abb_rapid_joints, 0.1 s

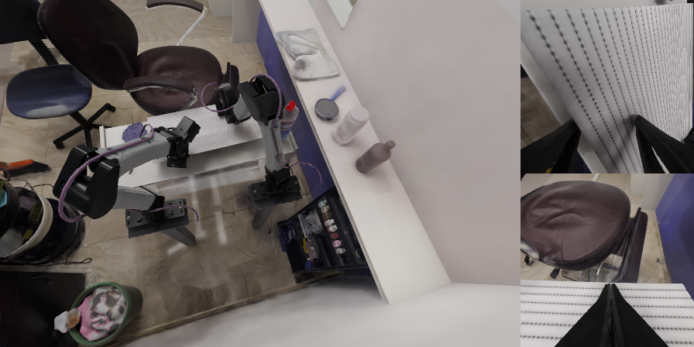R joints 18 122 51 32 9 7, 471 -109 9, 79 8 -61, 11 -99 0, 0. L joints -43 74 36 -39 -20 -116, 206 119 65, 38 11 -92, 90 -27 34, 59. Camera -255 7 888, 35 -20 -91, -25 -96 12
T_ROB_R: MoveAbsJ [17.5,121.7,51.1,32.4,9.2,6.9], vmax, fine, tool0;
T_ROB_R: g_MoveTo 0.0;
T_ROB_L: MoveAbsJ [-42.5,73.6,35.7,-39.4,-19.6,-115.8], vmax, fine, tool0;
T_ROB_L: g_MoveTo 59.4;

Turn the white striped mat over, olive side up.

T_ROB_R: MoveAbsJ [17.5,121.7,51.0,31.4,9.0,7.1], vmax, fine, tool0;
T_ROB_L: MoveAbsJ [-42.5,73.6,35.7,-39.3,-19.5,-115.8], vmax, fine, tool0;
T_ROB_L: g_MoveTo 42.9;
